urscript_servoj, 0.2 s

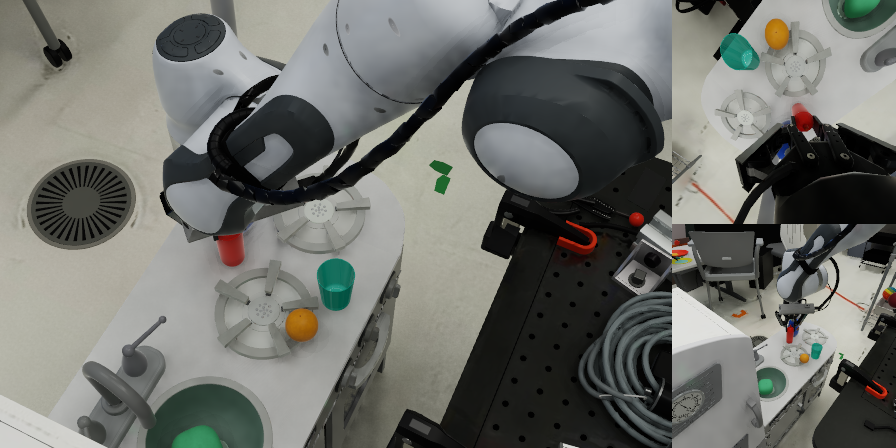R joints -2 78 -4 -69 5 146 33, 689 -48 84, 0 0 -100, 64 76 0, 35. Camera 284 424 1072, 24 -46 -85, -88 -47 0
servoj([-0.0265, 1.3551, -0.0616, -1.2086, 0.0931, 2.5557, 0.5749])
rq_move(155)

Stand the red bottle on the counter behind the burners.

servoj([-0.0266, 1.3530, -0.0614, -1.2149, 0.0934, 2.5608, 0.5743])
rq_move(86)
